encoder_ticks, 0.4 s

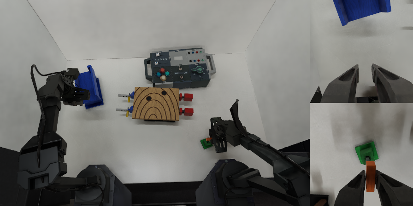R joints 17 -15 63 -1 41 108, 174 -238 104, 1 1 -100, -100 -2 -1, 12. L joints 11 -1 21 -1 70 16, 329 363 216, 0 0 -100, -8 -100 0, 18. Camera -20 32 1017, 39 -1 -92, -4 -100 -1
2236,1879,2765,2032,2514,3278,12,2178,2031,2284,2042,2842,2228,18

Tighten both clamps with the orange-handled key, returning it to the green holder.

2236,1888,2766,2031,2508,3276,0,2178,2031,2284,2042,2842,2228,18
